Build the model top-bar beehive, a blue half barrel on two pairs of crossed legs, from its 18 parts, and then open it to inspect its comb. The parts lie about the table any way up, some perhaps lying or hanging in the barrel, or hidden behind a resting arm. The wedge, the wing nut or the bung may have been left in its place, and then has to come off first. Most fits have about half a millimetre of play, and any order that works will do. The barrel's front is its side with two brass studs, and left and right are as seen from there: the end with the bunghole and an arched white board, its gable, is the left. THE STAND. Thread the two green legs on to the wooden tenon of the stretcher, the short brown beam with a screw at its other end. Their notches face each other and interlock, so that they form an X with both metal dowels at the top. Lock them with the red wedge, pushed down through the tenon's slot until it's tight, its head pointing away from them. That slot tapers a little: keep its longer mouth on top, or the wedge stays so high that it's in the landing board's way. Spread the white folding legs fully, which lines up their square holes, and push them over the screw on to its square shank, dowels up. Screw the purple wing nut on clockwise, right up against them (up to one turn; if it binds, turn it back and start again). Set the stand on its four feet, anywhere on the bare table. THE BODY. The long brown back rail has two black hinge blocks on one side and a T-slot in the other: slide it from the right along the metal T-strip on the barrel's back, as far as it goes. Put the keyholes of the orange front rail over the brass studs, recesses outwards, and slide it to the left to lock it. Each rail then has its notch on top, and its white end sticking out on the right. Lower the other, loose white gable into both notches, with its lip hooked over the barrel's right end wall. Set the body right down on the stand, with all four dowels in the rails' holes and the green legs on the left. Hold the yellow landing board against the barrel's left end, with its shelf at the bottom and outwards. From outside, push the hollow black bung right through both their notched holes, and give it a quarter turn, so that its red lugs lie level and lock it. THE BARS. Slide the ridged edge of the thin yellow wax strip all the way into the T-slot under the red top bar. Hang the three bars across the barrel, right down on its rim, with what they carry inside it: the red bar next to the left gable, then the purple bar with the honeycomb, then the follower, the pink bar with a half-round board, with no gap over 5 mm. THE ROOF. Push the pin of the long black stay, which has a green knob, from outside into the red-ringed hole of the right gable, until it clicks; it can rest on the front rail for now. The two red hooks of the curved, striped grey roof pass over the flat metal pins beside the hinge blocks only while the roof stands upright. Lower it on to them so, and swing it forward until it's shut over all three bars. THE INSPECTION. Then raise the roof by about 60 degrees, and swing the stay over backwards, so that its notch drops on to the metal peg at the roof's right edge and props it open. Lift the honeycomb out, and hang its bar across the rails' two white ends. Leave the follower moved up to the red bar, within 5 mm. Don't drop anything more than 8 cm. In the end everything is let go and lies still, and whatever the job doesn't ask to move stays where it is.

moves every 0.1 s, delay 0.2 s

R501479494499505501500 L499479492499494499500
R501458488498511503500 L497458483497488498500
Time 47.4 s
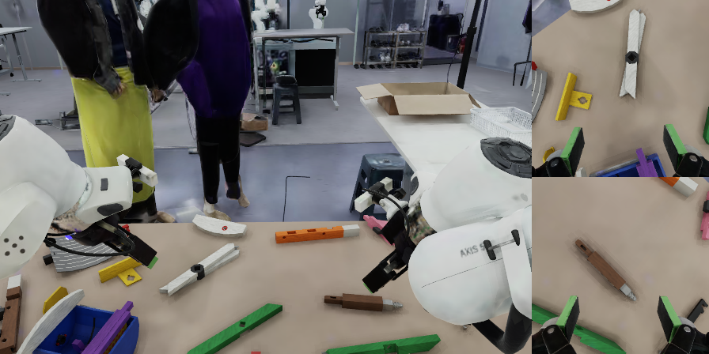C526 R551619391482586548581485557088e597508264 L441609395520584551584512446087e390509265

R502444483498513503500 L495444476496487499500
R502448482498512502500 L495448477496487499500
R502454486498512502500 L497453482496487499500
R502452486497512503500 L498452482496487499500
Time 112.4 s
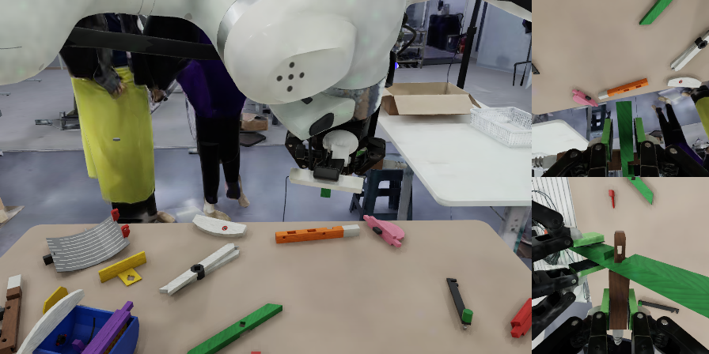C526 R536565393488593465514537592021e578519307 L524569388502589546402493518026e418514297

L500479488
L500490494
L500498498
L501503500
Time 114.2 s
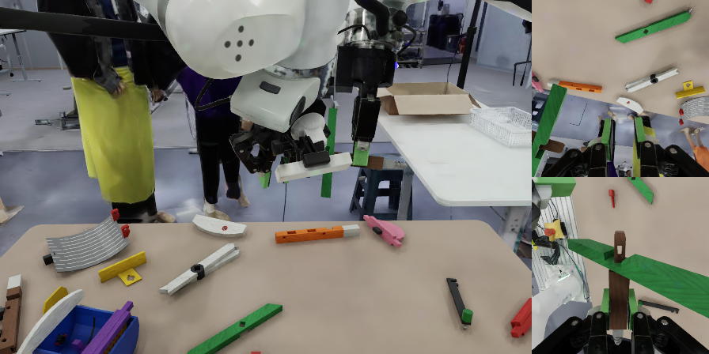C526 R536565393488593465514537592021e578519307 L500567383490592538408507461026e410510288

L478511498498483496500
L478513497498482495500
L477514497498482495500
L479515496499483496500
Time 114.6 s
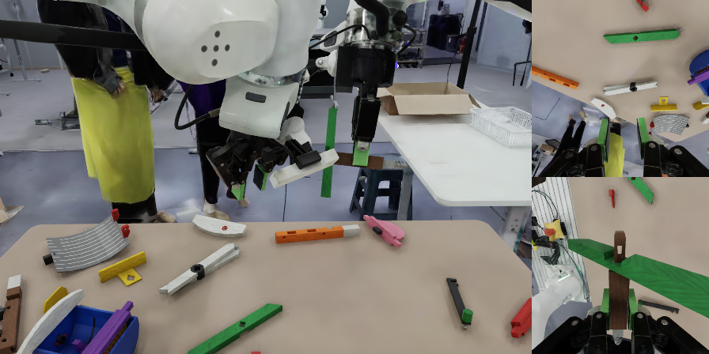C526 R536565393488593465514537592021e578519307 L491571382487594532423511437033e407509285

L482516496499483496500
L485519497498483495500
L485520498498483495500
L487523498499483495506
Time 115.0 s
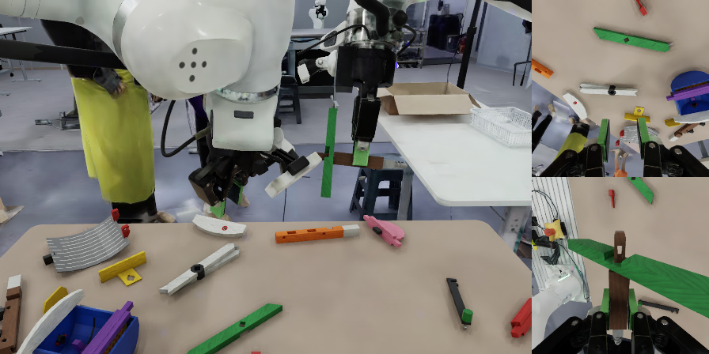C526 R536565393488593465514537592021e578519307 L483578381485595526443513419033e405509283

L489525496499483495506
L491527497498482495505
L492527499498482496500
L498526499499483496500
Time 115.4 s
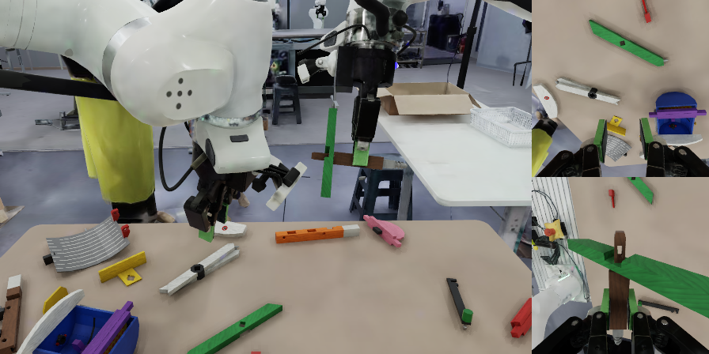C526 R536565393488593465514537592021e578519307 L477588380485597520467514406039e404509283

L500526498499483495500
L500525498498483495500
L500525499498483495500
L503527500499483495500
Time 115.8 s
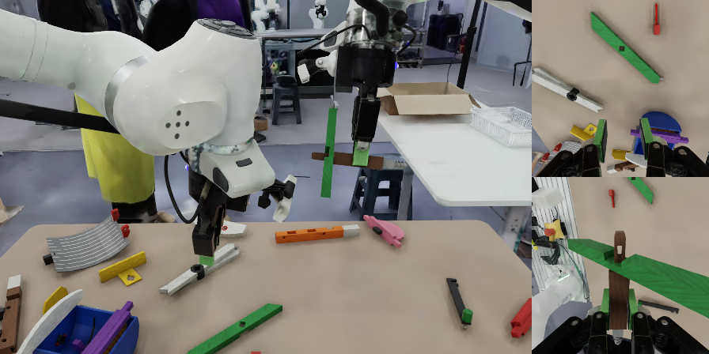C526 R536565393488593465514537592021e578519307 L476599379487598514494513401040e405509286

L504527499499482495500
L504526499498482496500
L505526500498483496500
L507527500498483495500
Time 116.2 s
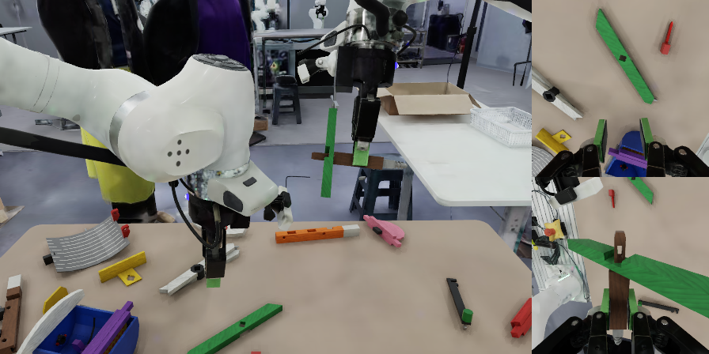C526 R536565393488593465514537592021e578519307 L477610379490599508521510403040e407510290

L507528499499483495500
L507526499499484496500
L507522500499486496500
L506516500499489497500
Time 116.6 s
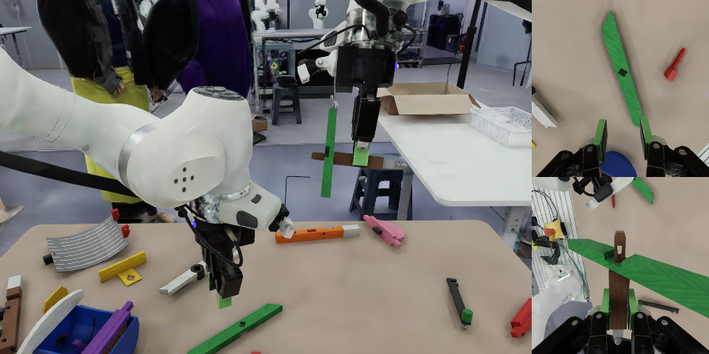C526 R536565393488593465514537592021e578519307 L480621378495600504546506411040e408511295

L503513500499493498500
L502512500499495499500
L503511500500496499500
L502509500500497499500
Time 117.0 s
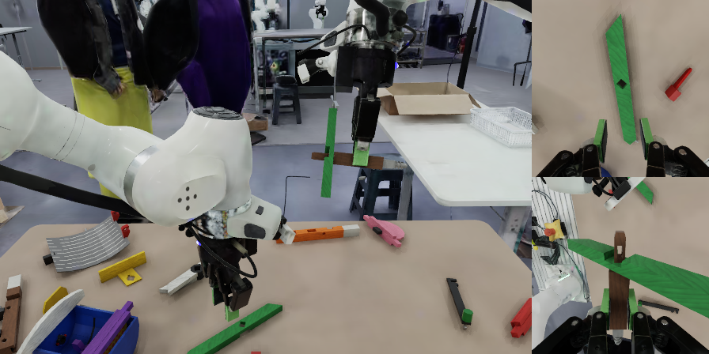C526 R536565393488593465514537592021e578519307 L481627378498600502557503418040e410512298

L502507500500497499500
L501508500500497499500
L502508501500497499500
L502507500
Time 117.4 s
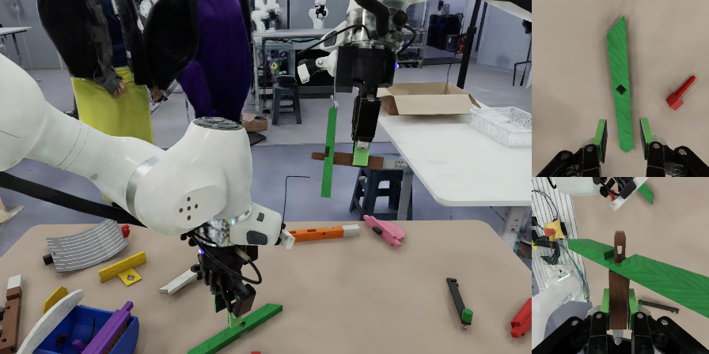C526 R536565393488593465514537592021e578519307 L482630378499600502560502420040e410513300

L501504500
hold
hold
hold
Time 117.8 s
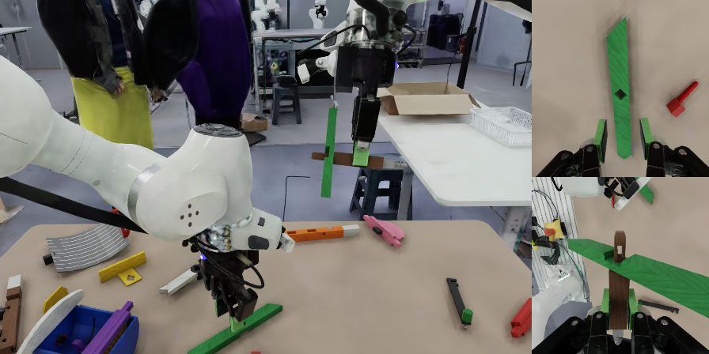C526 R536565393488593465514537592021e578519307 L482632378499600502561502421040e411514301

L499508500
L499514500500499499500
L499513500
L500509500
L500506500
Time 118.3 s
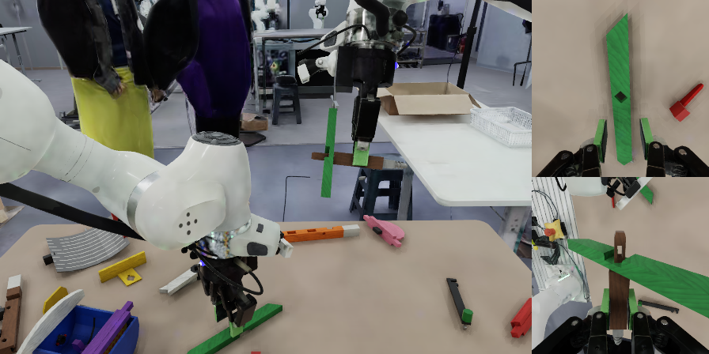C526 R536565393488593465514537592021e578519307 L482637378500600502562501422040e411514302

L500508500
L500507501
L500505501
L500506500
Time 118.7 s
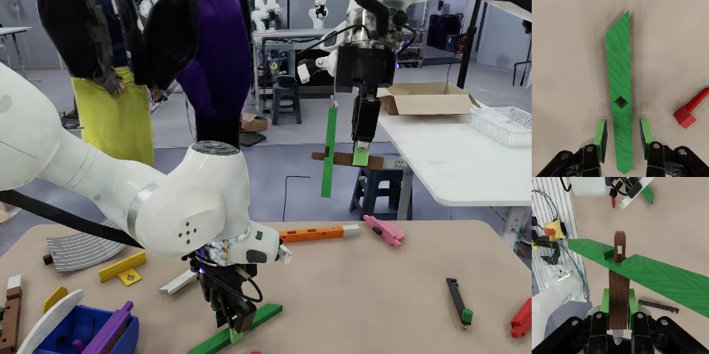C526 R536565393488593465514537592021e578519307 L482639378500600502562501422040e412515304

L501508500
L501508500
L500503501
hold
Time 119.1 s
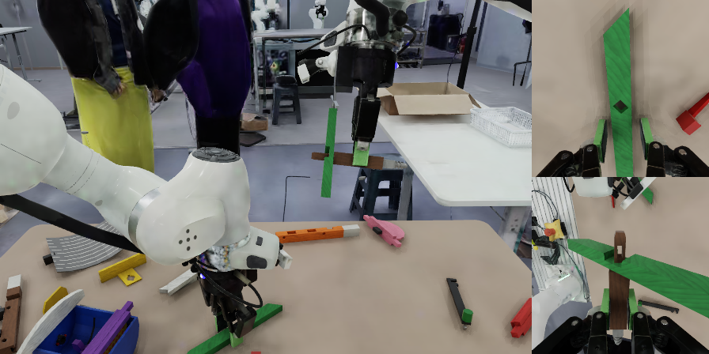C526 R536565393488593465514537592021e578519307 L482642378500600502562501422040e412515305

L500500501500500500460
L500500500500500500460
L500500500500500500464
L500500500500500500473
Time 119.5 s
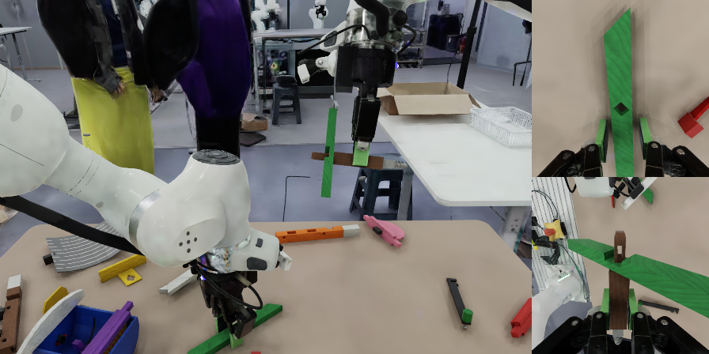C526 R536565393488593465514537592021e578519307 L482642378500600502562501422028e413515305

L500500500500500500478
L500500500500500500478
L500500500500500500478
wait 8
L501486500499499499490
L501472501497498499490
L502466501492493497490
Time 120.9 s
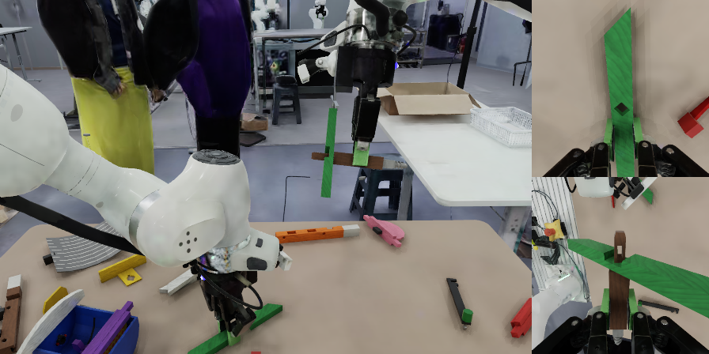C526 R536565393488593465514537592021e578519307 L482641378501600501563501422022e412515304

L504472502488489495490
L506479504486488494490
L506477504486489494490
L506474503486489494490
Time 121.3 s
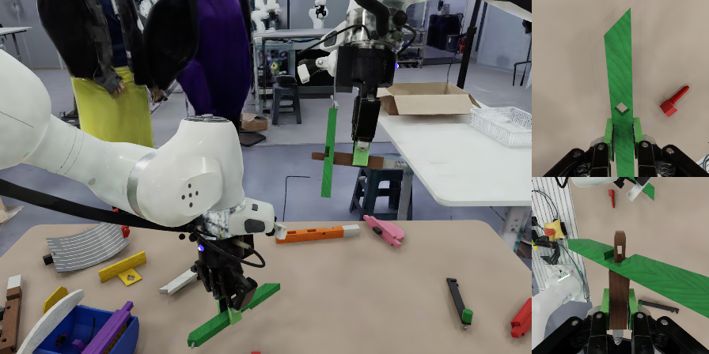C526 R536565393488593465514537592021e578519307 L483629379507599488573486433022e410514304

L506475503487488494490
L506476504487488494490
L507475505486488494490
L506474505486488494490
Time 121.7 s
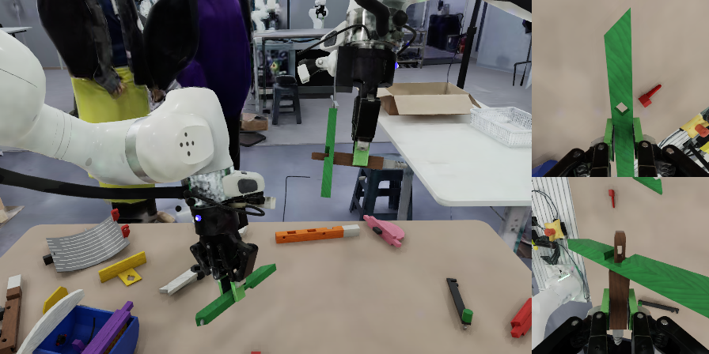C526 R536565393488593465514537592021e578519307 L486618381519594472582469452022e409516308

L506475506487488494490
L506476505487488494490
L506475505487489494490
L506475506487489494490
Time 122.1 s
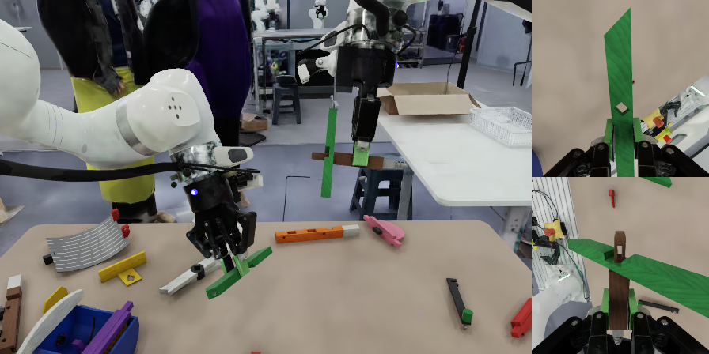C526 R536565393488593465514537592021e578519307 L487609383531586461585456472022e408517311

L507474506487488494490
L507474505487488494490
L507475505487488494490
L507475506486488494490
